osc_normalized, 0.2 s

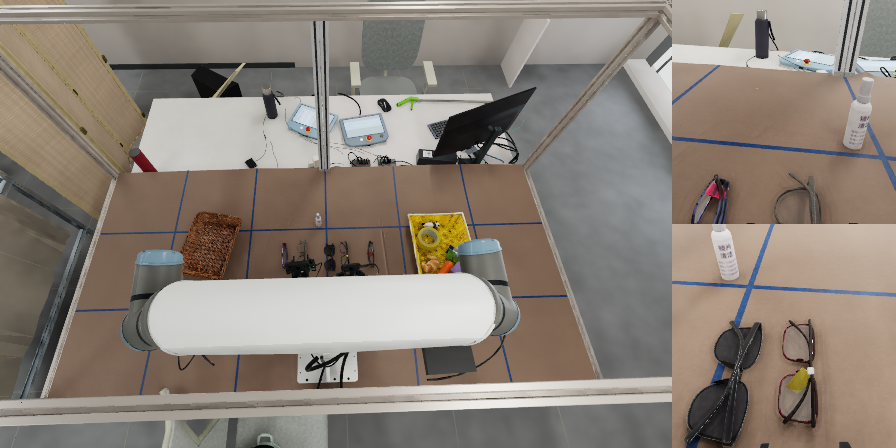R 344 -109 50, 66 7 -75, 10 -99 0, 51. L 414 117 75, 87 4 -48, 7 -100 4, 64. Camera -163 -16 1585, 45 -3 -89, -4 -100 1

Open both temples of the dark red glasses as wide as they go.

[0.000, 0.000, 0.000, 0.000, 0.000, 0.000, -0.17, -0.002, 0.000, 0.000, 0.000, 0.000, 0.000, -0.46]
